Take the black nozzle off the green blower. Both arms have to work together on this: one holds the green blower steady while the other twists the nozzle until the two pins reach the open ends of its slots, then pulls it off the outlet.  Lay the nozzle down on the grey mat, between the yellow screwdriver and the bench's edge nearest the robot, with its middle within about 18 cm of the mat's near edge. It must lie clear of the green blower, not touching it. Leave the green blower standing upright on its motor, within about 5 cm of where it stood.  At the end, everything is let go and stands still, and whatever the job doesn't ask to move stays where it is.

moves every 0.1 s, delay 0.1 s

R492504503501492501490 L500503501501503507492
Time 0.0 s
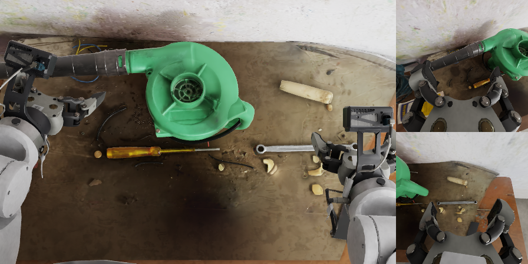C575 R566710307502560580600500498122e557703185 L446701328525556579595501469121e416699208

R484507505502485502490 L500505501503505515492
R486510505502484502483 L500506502503506518487
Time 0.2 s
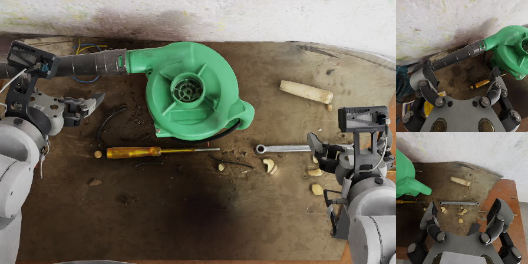C575 R563711308494559580600501507116e558703185 L446702328523557579594508467116e415699209

R486510506503483502488 L502507501503507518491
R486510506503483501483 L501507502503507517486
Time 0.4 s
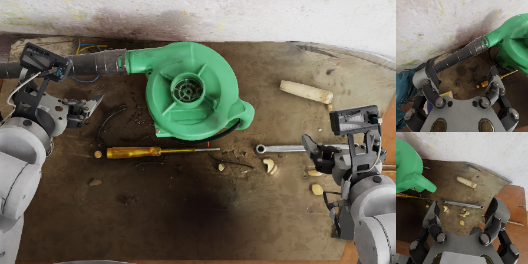C575 R559713309482557580598503520106e561702185 L446703329519557580591521463108e412698209

R487509506502483501489 L501507501503507517490
R485508506502483502484 L500506501503507518487
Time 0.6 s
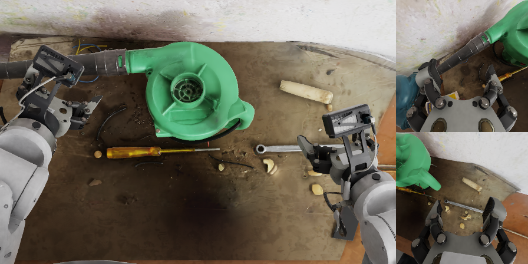C575 R556715310471555578595503532096e565701186 L445705329515558580585533460100e409697210

R486509506503483502489 L501506501503507518491
R485509506503483502483 L501505502503507517487
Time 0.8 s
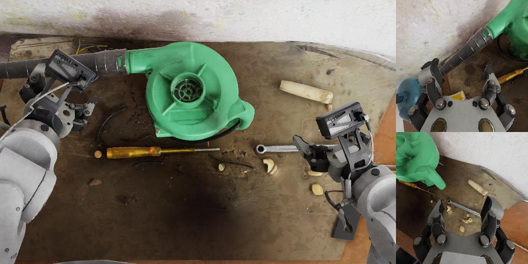C575 R552716311461553575590504544087e568701188 L445706329512557581578545457092e405696211

R486509506502483502488 L502506502503507517491
R486508506503483502493 L501506502504506518494
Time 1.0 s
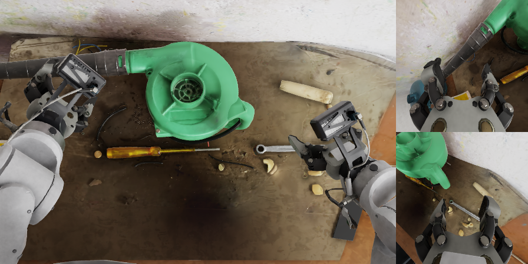C575 R549718312450551570583504556077e571700191 L445707330508556582570556455084e403695212

R487508507503483502500 L501506501503507518500
R486508506502483502500e527486525 L502506501503507518500
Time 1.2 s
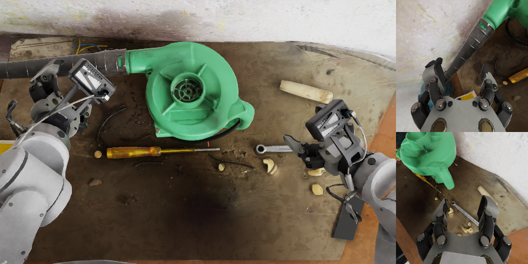C575 R546720313441548564575504566073e574699195 L445708330505555584559566454081e400694214

R487507507502483502500e529483527 L501505502503507517500
R490509504502482500500 L502506501503507517500
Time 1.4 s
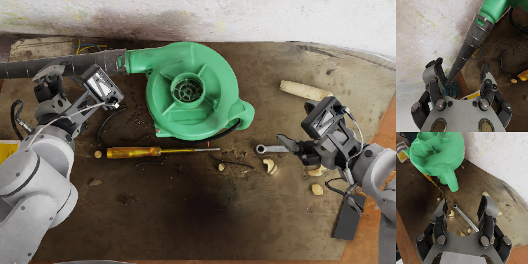C575 R542721315432545557566504575073e578696200 L445710330502553585548574453080e398693215

R490507505502484501500 L500504501503506517500
R494504505502490500500e530474522 L502504500501504510500
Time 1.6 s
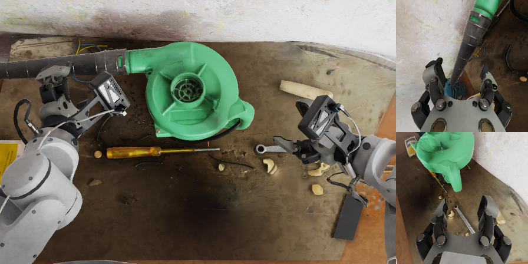C575 R539722315424543549556504583073e583693205 L445710331499551586536580453080e396692217

R499507502501491498500e531469523 L501502501502503509500
R496506502501490500500 L499502501502504510500
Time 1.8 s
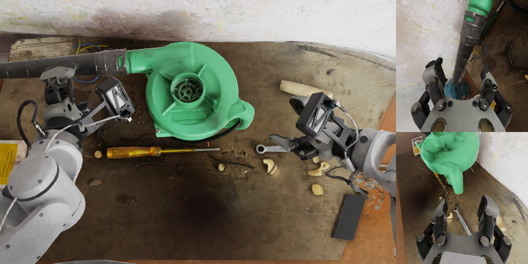C575 R537723316420541544550503587073e590687210 L445711331498549587529583453080e394692218

R499507502501490499500 L500503500501504510500
R500504502501493499500e514474523 L500502501501503507500
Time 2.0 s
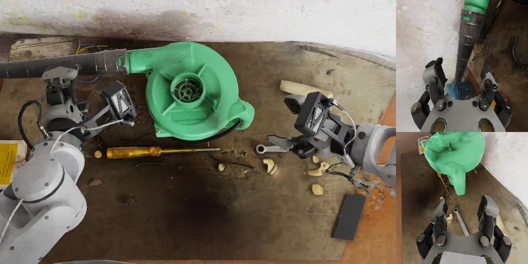C575 R536724316417540539543502590073e594682215 L445712331497548588522586454080e393691219

R500504502501492498500 L501502501502503508500
R498504502501490499500 L500502501502503510500
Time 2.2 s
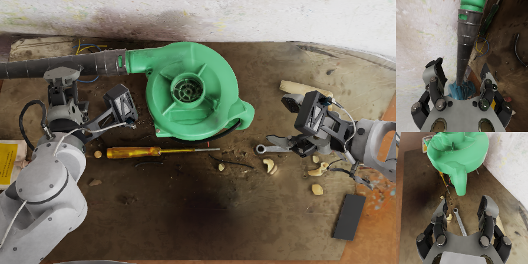C575 R535725316415540534538502592073e597676220 L445712331496547588516588455080e392690220

R497503503502489500500 L500503500502504511500
R499503503501492499500 L500501501501503508500
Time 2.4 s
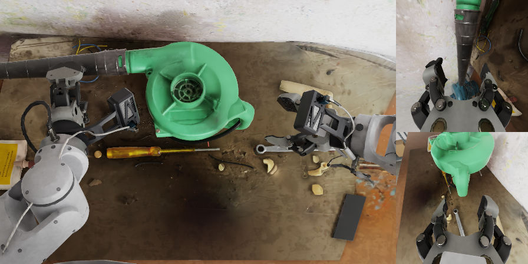C575 R534725316412538528531501595073e598671226 L445712331495545589509589456080e392690221

R500502503500497498500 L500501500500501503500
hold
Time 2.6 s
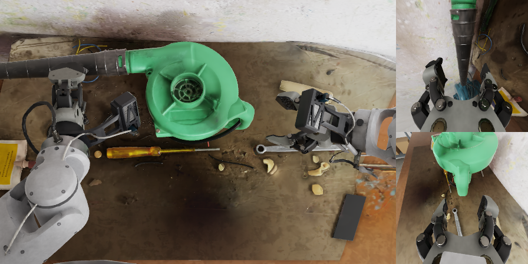C575 R534726317411539525527500596073e597667230 L445713331495544590504590456080e391689221

hold
hold
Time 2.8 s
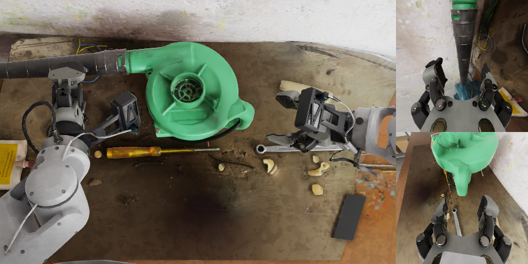C575 R534726317411540525527500596073e597667231 L445712331494544590504590456080e391689221

hold
R488504502500500500494 L499506510500500500495
R479508504500500500494 L499511519500500500495
R475509503 L499511520
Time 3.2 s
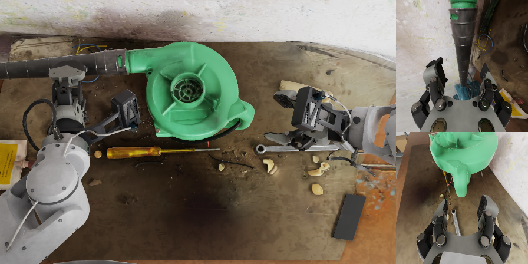C575 R532726318412540525527500596070e596667232 L445714333494544590504590456077e391689223

R486507501 L500505512
R489506501500500501494e496494509 L500504509500500500495
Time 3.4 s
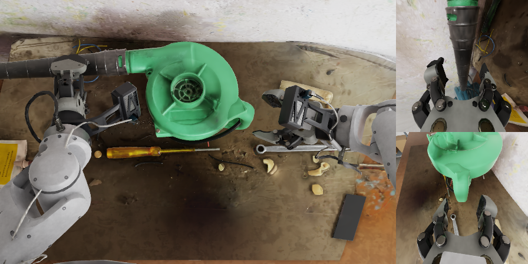C575 R527728319412540525527500596068e594668233 L445716337494544590504590456076e393690225

R489506502500500500494e496493510 L501505510500500500495
R489506501 L500505510
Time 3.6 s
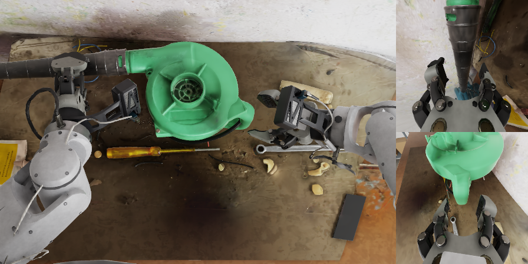C575 R525729319411539525527500596065e593668235 L444717339494544590504590456073e393690226

R491503502 L501504509
R492503501 L501503507
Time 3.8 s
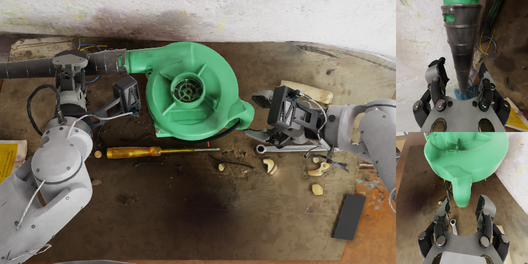C575 R523730320411539525527500596063e592667236 L444718341494544590504590456071e394690227

R493503501 L501503506
R493504501e497494507 L501503506
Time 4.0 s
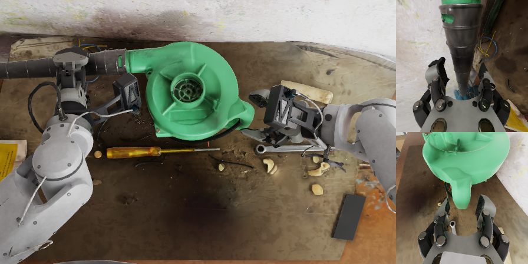C575 R522730320411539525527499596063e592667237 L444719342494544590504590456071e394690228

R493504500e497493508 L501503506
R495503500 L501502505
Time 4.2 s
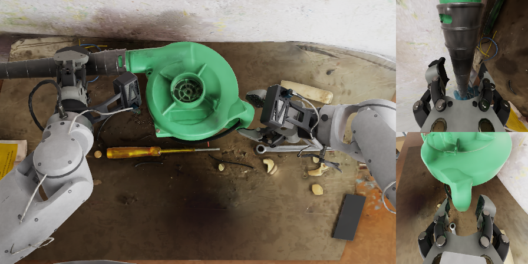C575 R520731320411539525527500596063e591667238 L444720343494544590504590456071e395690228

R497501501500500500460 L501501503500500499460
R498500501500500501460 L501500502501500499460
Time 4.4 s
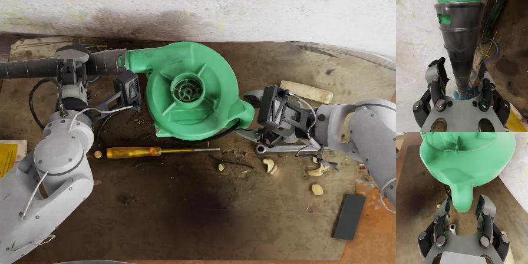C575 R520732321412540524527500596057e591666239 L444720344494544590504590456065e395690229

R500500500500500500460 L501499501500500500460
R500500500500500500463 L501501500499500500460
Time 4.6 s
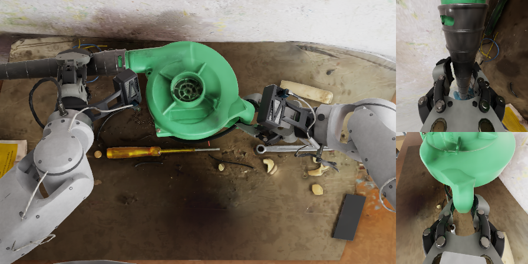C575 R519731321411539525527500596038e590666239 L444720344494543590504590457044e395690229

R500500500500500500463 L501501500500500500460
R500500500500500500463 L501501500500500500460
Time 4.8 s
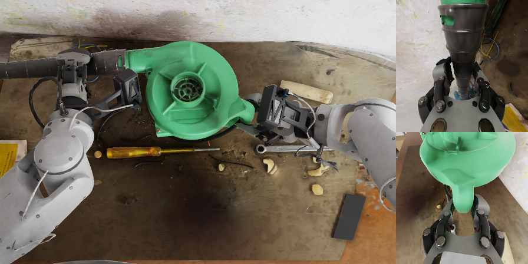C575 R519731321411539525527500596038e590666239 L444720344494544590504590457044e395690229

hold
hold
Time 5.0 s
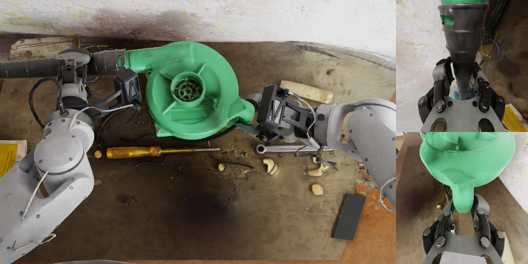C575 R519731321411539525527500596038e590666239 L444720344493543590504590457044e395690229

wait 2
L501502499492501499490
L501503498484501498490
L501502498482500498490
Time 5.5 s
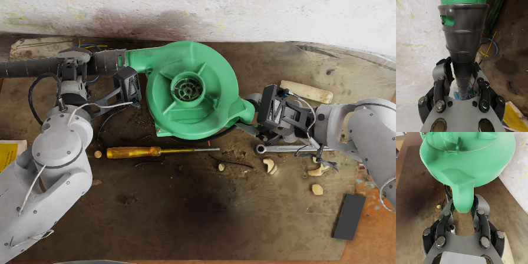C575 R519731321411539525527500596038e590666239 L444720344494550586504586450044e396690231

L501502498482500498490
L501502499482500497490
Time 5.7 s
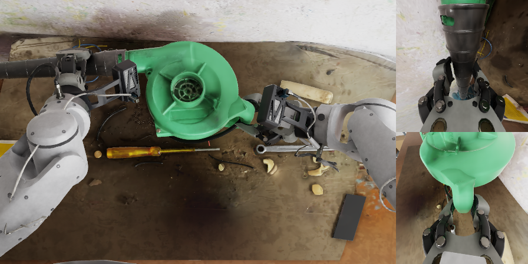C575 R519731321411539525527500596038e590666239 L444720344494562579505579439044e399690234

L501502499482500497490
L501502499483500498490e508492526
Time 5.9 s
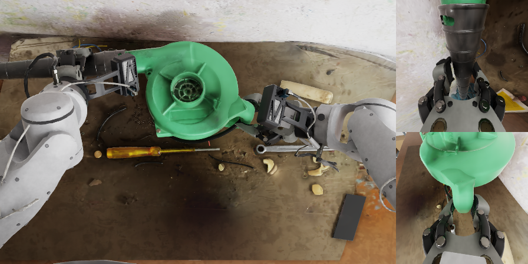C575 R519731321411539525527500596038e590666239 L444721343495572570505570428044e402690237

L501502499483500498490e504488529
L501501500482501498490
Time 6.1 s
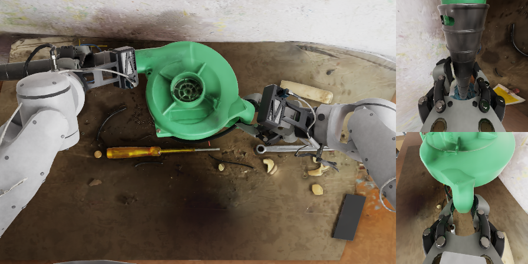C575 R519731321411539525527500596038e590666239 L444721343496580560507560420044e404689242

L501501499482500498490
L501501500490500499490e503490518
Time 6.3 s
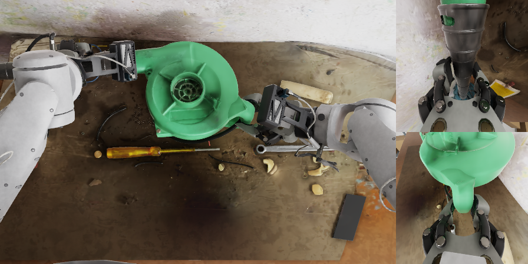C575 R519731321411539525527500596038e590666239 L444721342497587548506548413043e406687247

Le495494507
hold
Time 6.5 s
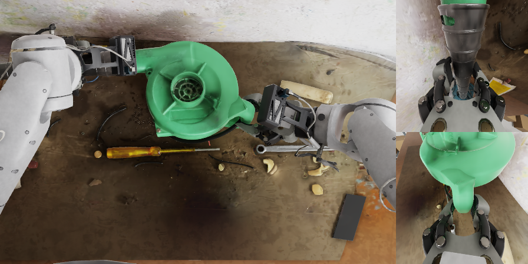C575 R519731321411539525527500596038e590666239 L444721342497590543507544410043e408685251

hold
hold
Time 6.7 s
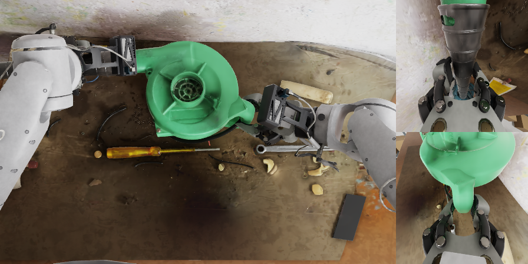C575 R519731321411539525527500596038e590666239 L444721343497590544506544410043e407685251

L494501499
L489501498
L485500498e477490500
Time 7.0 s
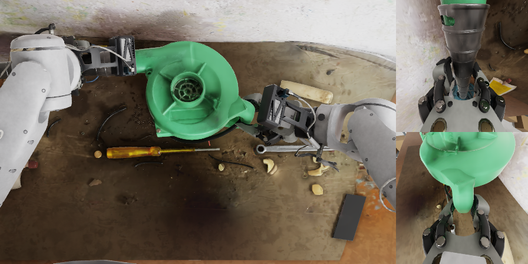C575 R519731321411539525527500596038e590666239 L444722342499590543506543410043e406685251

L487500499e476487504
L485499501
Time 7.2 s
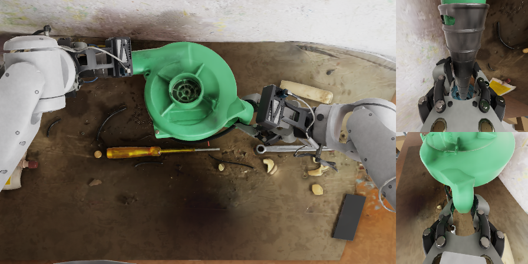C575 R519731321411539524526500596038e590666239 L443722342500590543507543410043e402683251

R503501501 L484499501
R503501501 L483500501e481487502
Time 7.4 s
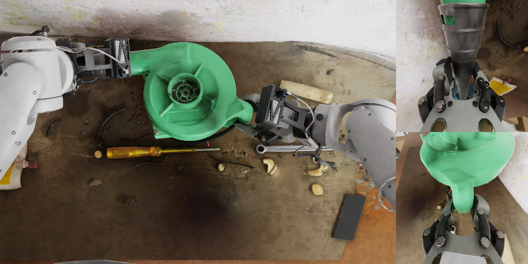C575 R519731321411539524526500597038e590666239 L442722342500590543506543410043e399681251

R502501500 L484500500e478484503
L487498501
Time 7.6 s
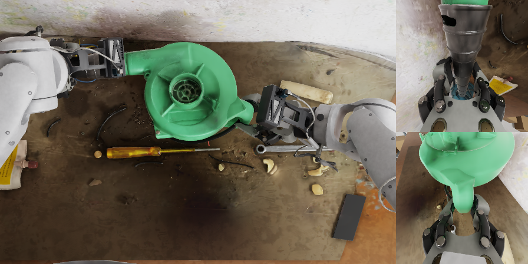C575 R519731321411539524527500596038e590666239 L439722341499590543507543410043e396679252

L491496502
L495496502e490491503
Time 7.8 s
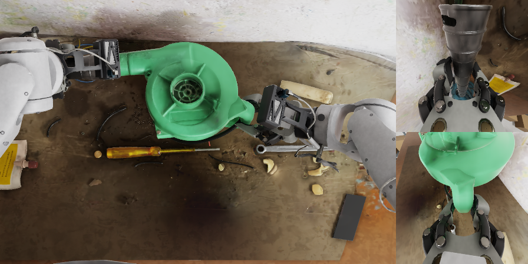C575 R519732321411539525527500596038e591666239 L437723341498590543506543410043e393677252

L497497501e492491503
L497496502
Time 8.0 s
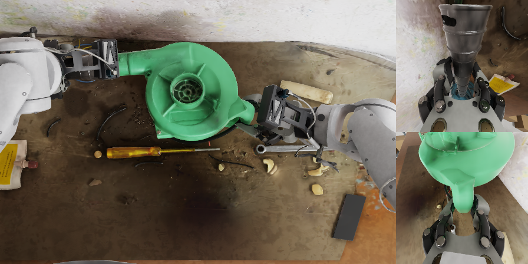C575 R519732321411539525527500596038e591666239 L437723341498591542506542410043e392676252

L498497502
L498496502
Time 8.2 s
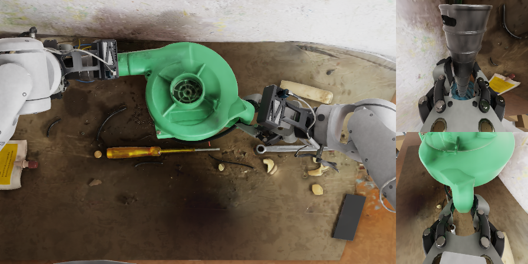C575 R519732321411539525527500596038e591666239 L437723341498590543506543410043e391676252

L498496502
L498497502
L499498502
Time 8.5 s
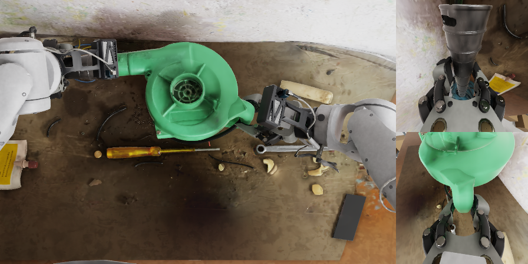C575 R519732321411539525527500596038e591666239 L436722341498590543506543410043e391675252

hold
hold
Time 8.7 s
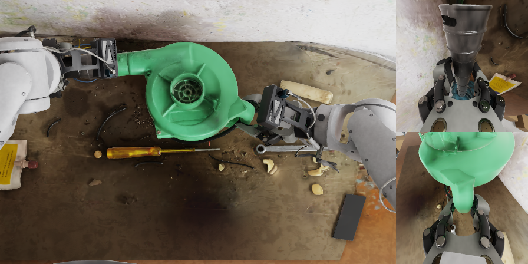C575 R519732321411539525527500596038e591666239 L436722342498590543506543410043e391675253

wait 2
R500500500500500500533 L505501486498500499490
R500500500500500500533 L510502471496501499490
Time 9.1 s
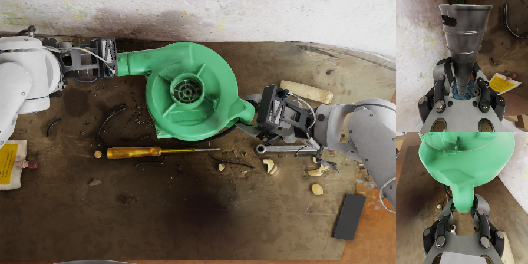C575 R519732321412539525527500596039e591666239 L436722341498590543507543410043e391676252

R500500500500500500529 L513505464496502499490e484493492
R500500500500500500510 L508504477e483487498
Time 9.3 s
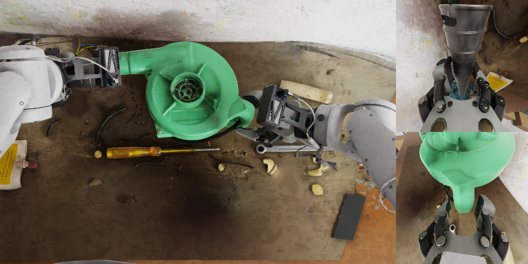C575 R519731321411539525527500596064e591666239 L439722335499591541507540409043e389675251

L507503477497502501490
Re500492505 L511501470496502500490
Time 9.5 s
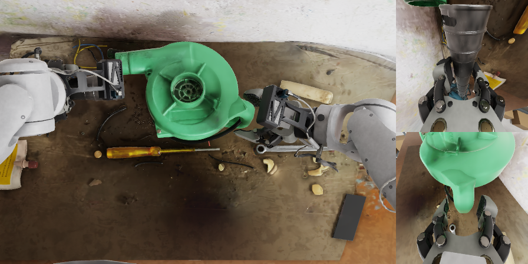C575 R519731321411539525527500596069e591666239 L440723330499592539506539408043e386673250

Re500491506 L515504464496503499490
L509505476497502499490e487486500
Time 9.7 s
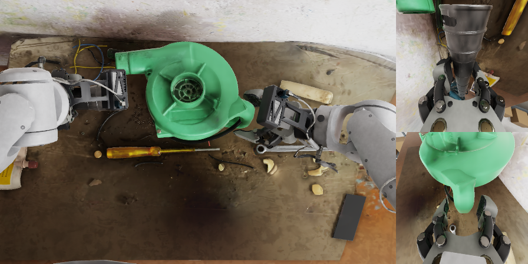C575 R519732320411539525527500596069e591665240 L442722324500593537506537407043e385673249

R503497500 L509504475497502499490e485482503
R507497498 L508501471497502501490
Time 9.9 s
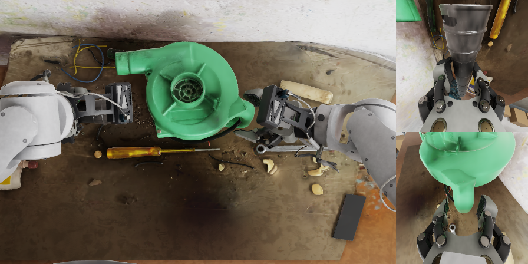C575 R519731321411540525527500596069e591664240 L444723319501594535505534406043e383671249

R511496498 L513503464496503500490
R509496500 L509504476497502500490
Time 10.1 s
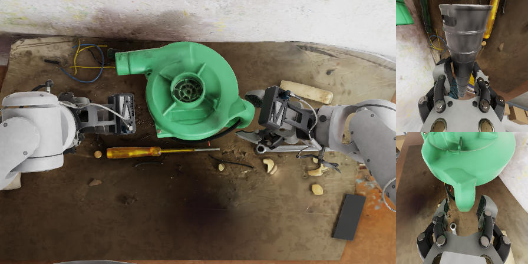C575 R521731320411540524526500596069e592664240 L446723313501594533504533406043e381669249

R508496500e504488503 L511506476497501500490e494488505
R509496499e505487503 L515506471496501499490e495487507
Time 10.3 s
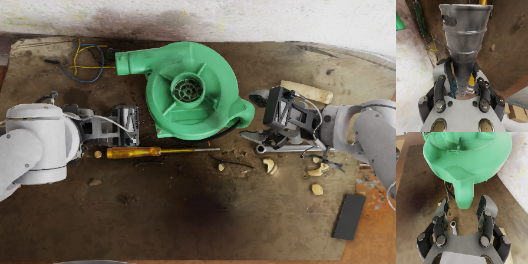C575 R522730320411539524527500596069e593663239 L448724308502595531504531405043e380669248

R512497498 L517506467496503500490
R509498499 L511504479
